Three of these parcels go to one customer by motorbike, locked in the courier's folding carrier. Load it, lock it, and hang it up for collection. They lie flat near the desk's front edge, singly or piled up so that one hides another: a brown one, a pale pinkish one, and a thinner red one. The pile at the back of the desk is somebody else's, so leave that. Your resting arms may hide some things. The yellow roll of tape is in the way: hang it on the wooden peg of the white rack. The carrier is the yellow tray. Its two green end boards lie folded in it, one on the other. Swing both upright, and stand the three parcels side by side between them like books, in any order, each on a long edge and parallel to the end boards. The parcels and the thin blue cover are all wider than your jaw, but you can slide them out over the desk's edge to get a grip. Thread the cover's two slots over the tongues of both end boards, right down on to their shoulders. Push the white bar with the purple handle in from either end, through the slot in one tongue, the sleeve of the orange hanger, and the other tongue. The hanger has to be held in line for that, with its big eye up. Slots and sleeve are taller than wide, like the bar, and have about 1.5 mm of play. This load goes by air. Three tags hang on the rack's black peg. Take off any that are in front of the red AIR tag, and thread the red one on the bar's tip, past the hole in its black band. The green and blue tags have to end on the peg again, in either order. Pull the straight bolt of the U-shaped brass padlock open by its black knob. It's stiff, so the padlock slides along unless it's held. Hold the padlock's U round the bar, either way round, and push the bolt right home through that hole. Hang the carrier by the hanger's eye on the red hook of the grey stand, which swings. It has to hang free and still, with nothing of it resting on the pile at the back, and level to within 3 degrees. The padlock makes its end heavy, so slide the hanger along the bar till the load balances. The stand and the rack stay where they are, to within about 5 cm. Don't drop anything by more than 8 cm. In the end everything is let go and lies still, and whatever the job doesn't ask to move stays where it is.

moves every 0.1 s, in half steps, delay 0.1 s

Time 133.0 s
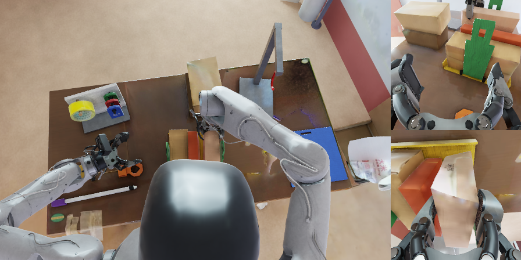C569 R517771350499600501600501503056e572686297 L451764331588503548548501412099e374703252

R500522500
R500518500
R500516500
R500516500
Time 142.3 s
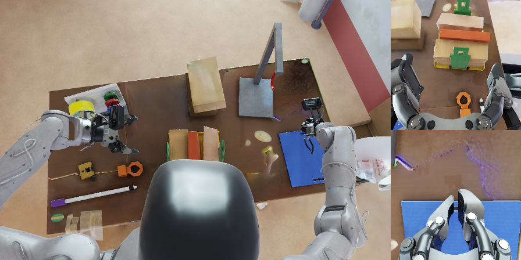C569 R617797373492584554599500515003e606726263 L458735330589544513514501401099e371686254

R491524515
R502532499
R507528467
R509510444
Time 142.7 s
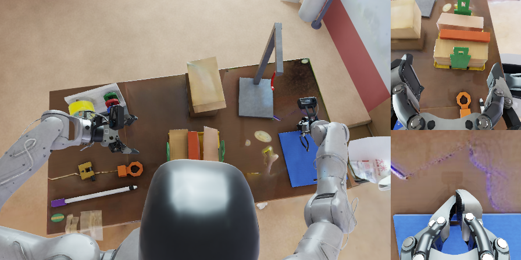C569 R615803375492584554599500514000e601725269 L458735330589544513514501401099e371686254

R518506432
R522508434
R515508445
R513508464
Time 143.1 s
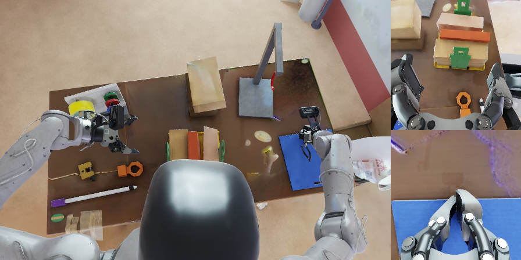C569 R617803364492584554599500514000e608729256 L458735330589544513514501401099e371686254

R510508471
R509506470
R509506470
R509508473
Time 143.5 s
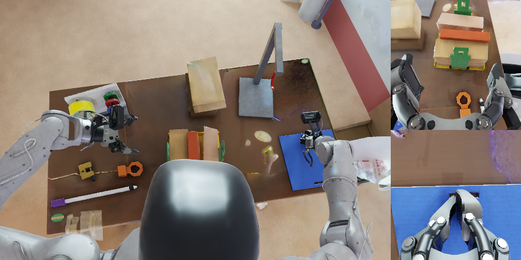C569 R618803360492584554599500515000e611729252 L458735330589544513514501401099e371686254

R507508477
R508506478
R508506478
R508508478
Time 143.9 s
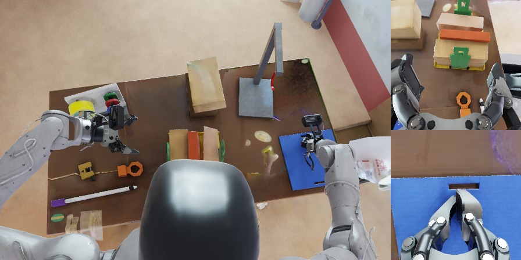C569 R618803357492584554599500515000e613729248 L458735330589544513514501401099e371686254

R506506482
R506506488
R504508492
R502506493
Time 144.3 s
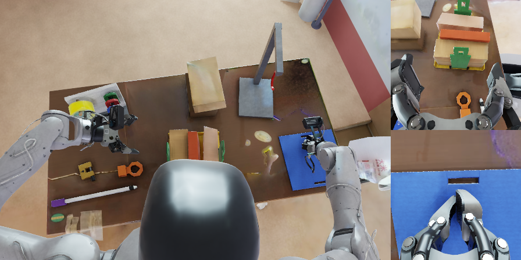C569 R619803355492584554599500515000e614728247 L458735330589544513514501401099e371686254

R503506495
R503506495
R503506495
R503506495
R503506495
R502506493
R502506493
R502506493
R502506493
R502506493
R502506496
R502506496
R502506496
R502506496
R502506496
R500484513494504499500
R499464531492506499500
R490466561493512501500
R487480574493516501500
R479490567491514502500
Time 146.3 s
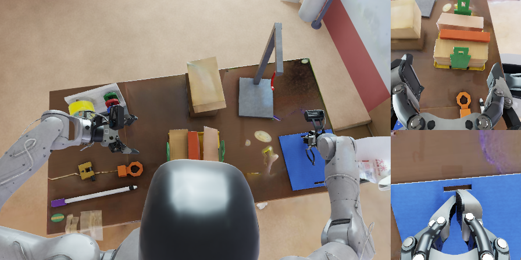C569 R620800361497588547600499507000e611728255 L458735330589544513514501401099e371686254

R484488544496508501500
R487494536498506501500
R494506531497506500500
R490504533497504500500
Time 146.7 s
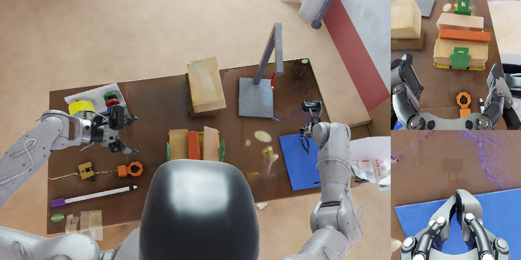C569 R618801368500591542600499500000e603726266 L458735330589544513514501401099e371686254

R490500529498504501500
R493500521
R496504514
R497506510
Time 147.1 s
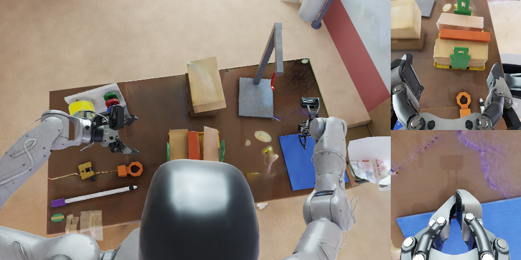C569 R618803371501592540600500498000e599724273 L458735330589544513514501401099e371686254

R496508511
R495510509
R495510504
R496508498
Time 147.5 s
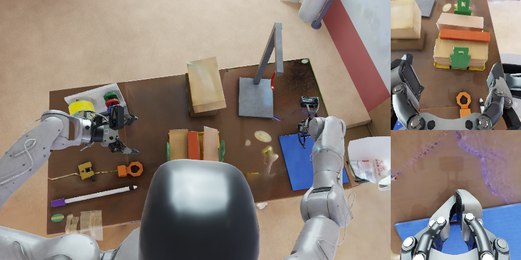C569 R617804373501591542600500498000e597723275 L458735330589544513514501401099e371686254

R499504498
hold
hold
hold
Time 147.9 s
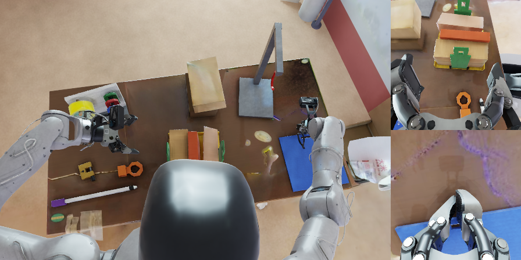C569 R617805373501591541600500498000e596723275 L458735330589544513514501401099e371686254

hold
R502502480
R506502462500498500500
R513502452
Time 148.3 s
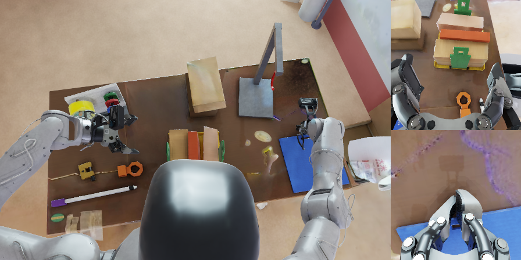C569 R617805371501591541600500499000e598725272 L458735330589544513514501401099e371686254

R516502446
R515502448
R515504455
R513502464
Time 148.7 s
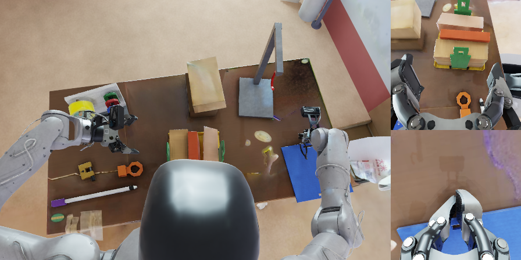C569 R619805362500591542600500499000e606729261 L458735330589544513514501401099e371686254

R507502477
R505502481
R505502481
R505502481
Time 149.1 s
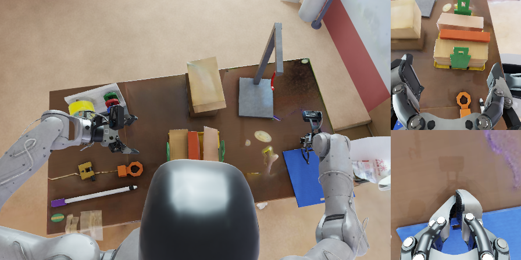C569 R620805358500591542600500499000e609729256 L458735330589544513514501401099e371686254

R506502482
R506502482
R505502481
R505502483
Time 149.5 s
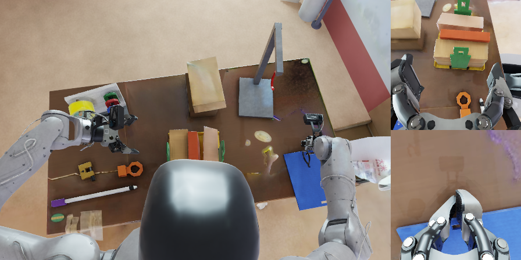C569 R620805355500591542600500499000e610729253 L458735330589544513514501401099e371686254

R503502490
R502502496
R502502496
R502502496
R502502496
R502502496
R502502496
R502502496
R502502496
R502502496
R502502496
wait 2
R504470482502504509540
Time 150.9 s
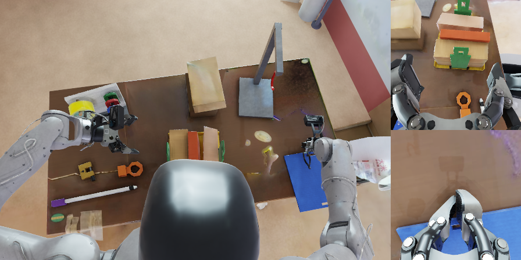C569 R620805354500591542600500499000e612729250 L458735330589544513514501401099e371686254

R505440468502508516540
R515442458507512522532
R513462452510514528512
R516480439505516529500
